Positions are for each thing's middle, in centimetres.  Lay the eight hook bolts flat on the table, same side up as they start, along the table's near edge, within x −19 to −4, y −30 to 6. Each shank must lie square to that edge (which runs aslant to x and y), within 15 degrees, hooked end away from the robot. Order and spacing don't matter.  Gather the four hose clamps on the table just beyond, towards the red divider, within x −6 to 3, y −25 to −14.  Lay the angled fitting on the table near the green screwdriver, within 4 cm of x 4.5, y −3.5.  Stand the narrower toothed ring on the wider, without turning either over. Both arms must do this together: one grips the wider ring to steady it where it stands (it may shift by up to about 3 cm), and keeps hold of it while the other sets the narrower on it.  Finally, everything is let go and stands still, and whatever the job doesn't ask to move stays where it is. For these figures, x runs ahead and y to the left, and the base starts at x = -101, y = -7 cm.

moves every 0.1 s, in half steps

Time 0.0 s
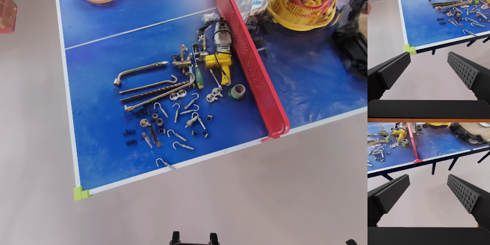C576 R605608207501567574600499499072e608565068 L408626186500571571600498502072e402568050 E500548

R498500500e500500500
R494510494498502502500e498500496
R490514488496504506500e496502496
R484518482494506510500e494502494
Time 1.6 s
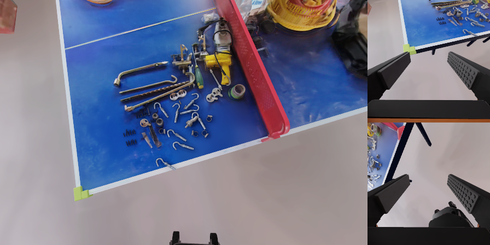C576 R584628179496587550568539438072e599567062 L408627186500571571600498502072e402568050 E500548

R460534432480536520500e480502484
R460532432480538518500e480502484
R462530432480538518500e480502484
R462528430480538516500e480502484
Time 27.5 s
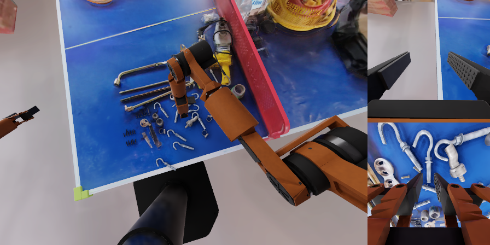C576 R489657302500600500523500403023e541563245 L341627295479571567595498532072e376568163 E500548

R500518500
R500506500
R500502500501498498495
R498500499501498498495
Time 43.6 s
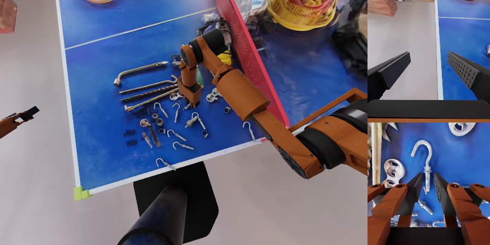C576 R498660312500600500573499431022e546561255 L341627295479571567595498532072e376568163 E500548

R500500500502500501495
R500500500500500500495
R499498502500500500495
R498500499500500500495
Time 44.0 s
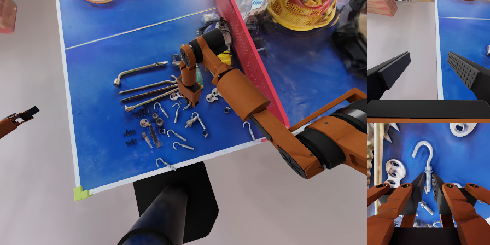C576 R497660312500600500573500431015e546561255 L341627295479571567595498532072e376568163 E500548

R501500498500500500495
R502500501500500500495
R502500501500500500495
R500498500500500500495
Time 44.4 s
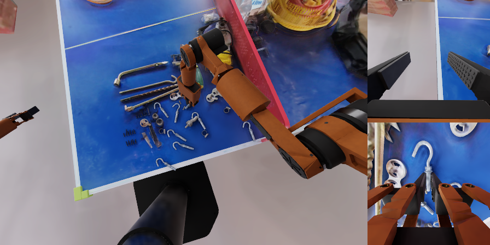C576 R497660313500600500573500431009e546561255 L341627295479571567595498532072e376568163 E500548

R500500500500500500495
R500500500500500500495
R500494500500500500508
R500488500
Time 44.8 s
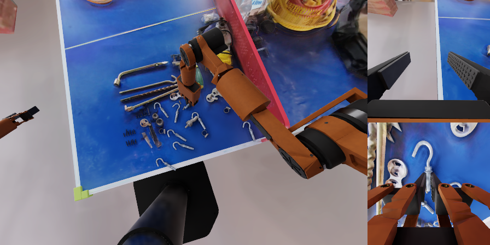C576 R497659313500600500573500432009e546561255 L341627295479571567595498532072e376568163 E500548

R500450500
R500412500
R503446499
R500488500
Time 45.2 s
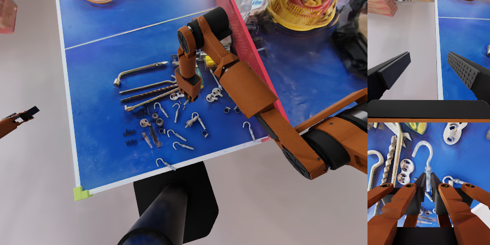C576 R497647313500600501573500432009e548561255 L341627295479571567595498532072e376568163 E500548

hold
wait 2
R511502499500496500500e511502497
R535508496502488501500e535508488
R566514489504476501500e568514477
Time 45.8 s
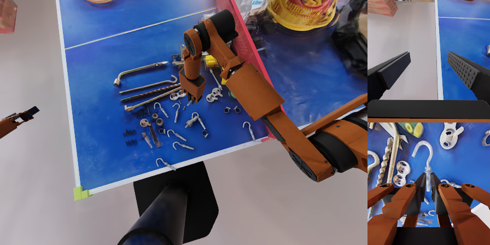C576 R502649312500600502578501437009e554562253 L341627295479571567595498532072e376568163 E500548

R597518478504466499500e597516465
R614518464504456499500e617512455
R625514447503448499500e634502447
R629508429503442497500e642490441
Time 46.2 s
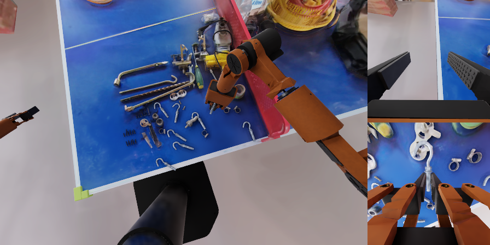C576 R525651303499600505595503470009e579564243 L340627295479571567595498532072e376568163 E500548

R623500415501438496500e640478439
R611494405497440495500e629466442
R597486402495442496500e617458446
R579484407494450498500e596458454
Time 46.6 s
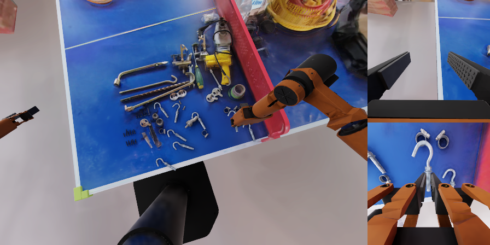C576 R547649284499600503599500515009e604558232 L341627295479571567595498532072e376568163 E500548

R559486424494462498500e575462467
R536492452496478499500e541476481
R514496483498492499500e517490493
R503500497
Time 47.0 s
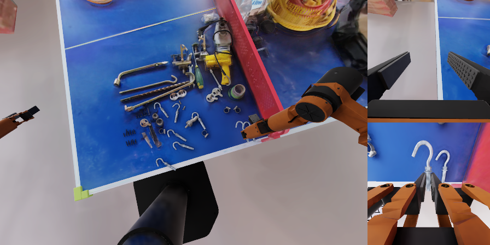C576 R553648275500600501596500529009e613553227 L341627295479571567595498531072e376568163 E500548

hold
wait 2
R499526498
R499552498
R499552498
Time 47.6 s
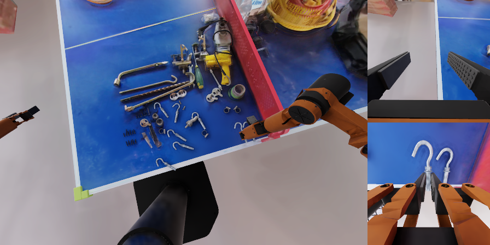C576 R553655275500600500596500529009e612554227 L341627295479571567595498531072e376568163 E500548

R498542499
R498522499
R499506502
R500502500502500501514
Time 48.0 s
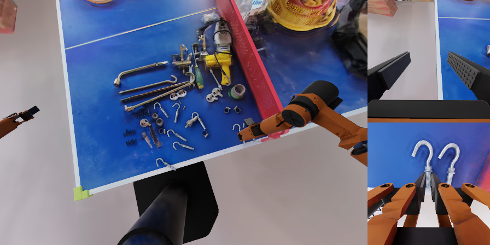C576 R553659275500600501596500529010e610555227 L341627295479571567595498531072e376568163 E500548

R500502500502500501511
R500500500500500500508
hold
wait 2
R500484500
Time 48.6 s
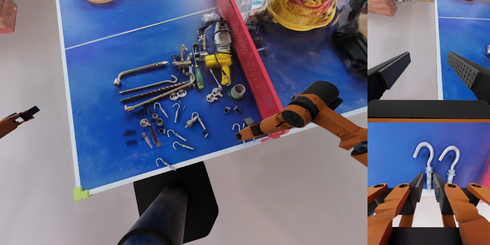C576 R553659275499600501596500530019e610555227 L341627295479571567595498531072e376568163 E500548

R500466500
R502452501500500500527
R502444501500500500527
R502468501500500500518
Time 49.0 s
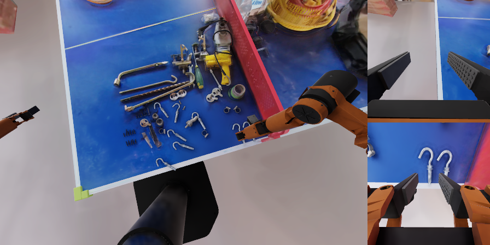C576 R552650275499600501595500530042e613553227 L341627295479571567595498531072e376568163 E500548

R502494501
hold
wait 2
R495500503500504500500e496502499
R482504511502514501500e480512502
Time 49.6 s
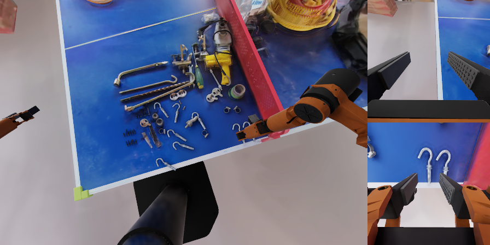C576 R552649275499600501596500527044e611554227 L341627295479571567595498531072e376568163 E500548

R462508522502524501500e460524507
R442512532502534501500e438534512
R424512537504542501500e420538515
R408510534503546503500e409538516
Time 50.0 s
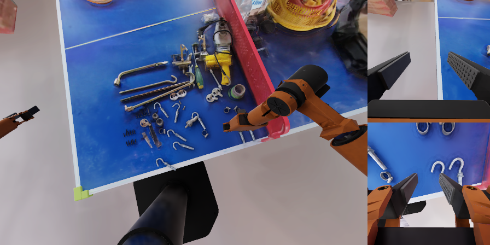C576 R542652281500600503600500503044e601560229 L341627295479571567595498531072e376568164 E500548

R399506536501550502500e396536518
R392502532499550502500e387532520
R390498525499550502500e388524518
R392492517499548502500e392516517
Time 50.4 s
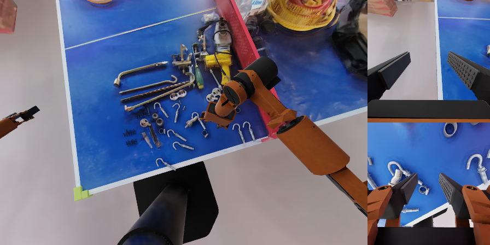C576 R518652288500600503591501459044e576566234 L341627295479571567595498531072e376568164 E500548

R396488510498544501500e397508514
R408486505498538501500e409502512
R422486503498530501500e422498508
R439488500498522501500e441496507
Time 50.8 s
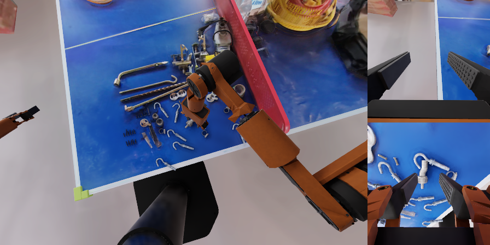C576 R501650289500600501577501436044e558567236 L341627295479571567595498531072e376568164 E500548

R463492497498512501500e465498504
R488496498e487498502
hold
hold
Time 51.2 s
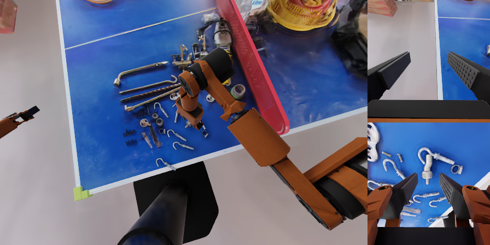C576 R498649289500600500575500434044e554567236 L341627295479571567595498531072e376568164 E500548

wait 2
R499514504
R498530506501500498500
R501542504
R500544500
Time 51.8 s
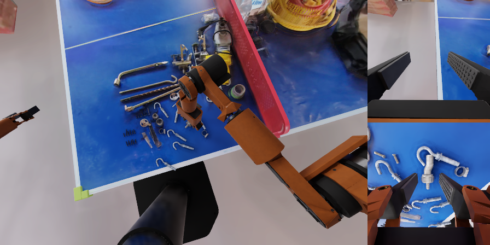C576 R498656289501600500574500433044e553567237 L341627295479571567595498531072e376568164 E500548

R500528500
R500510500
R500504500
R500502500502500501495
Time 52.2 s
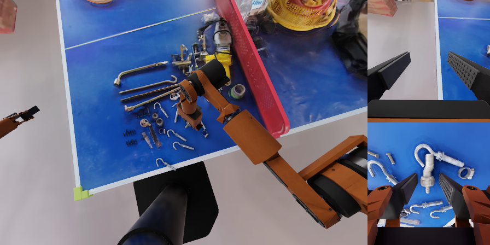C576 R498659289500600501574500433044e553567237 L341627295479571567595498531072e376568164 E500548

R500500500500500500495
R499498502500500500495
R499500502500500500493
R500500500500500500495
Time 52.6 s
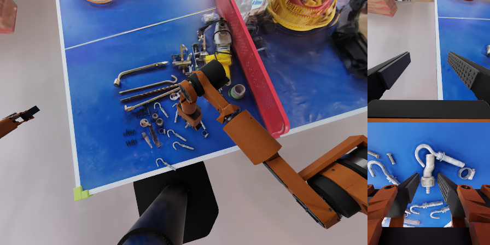C576 R498659289500600501574500433036e553567237 L341627295479571567595498531072e376568164 E500548

R500500500500500500493
R500500500500500500493
R500498500500500500495
R500500500500500500493
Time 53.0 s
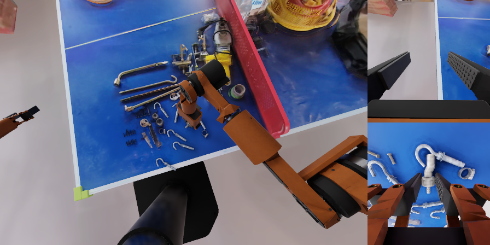C576 R498659289500600501574500433027e553567237 L341627295479571567595498531072e376568164 E500548

R500500500500500500493
R500500500500500500495
R500500500500500500495
R500494500500500500506
